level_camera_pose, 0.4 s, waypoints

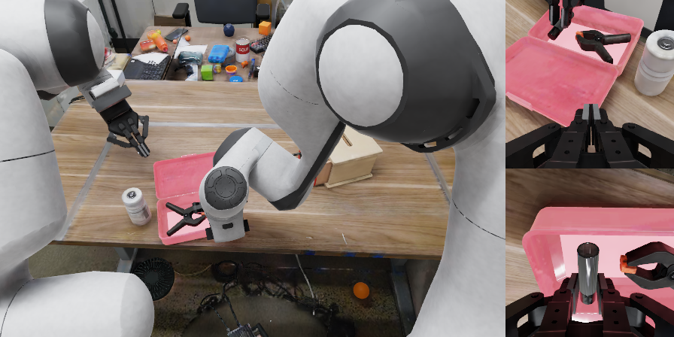R -87 683 492, -13 85 51, -97 0 -25, 17. L -296 615 625, 51 73 -46, -74 10 -66, 1. Camera 734, 0 74 67, 100 0 0
R478671373487585551403500475017 L426654406551573454426510434001

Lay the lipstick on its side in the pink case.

R478675374487584552403500477005 L435651416533584456413509452000
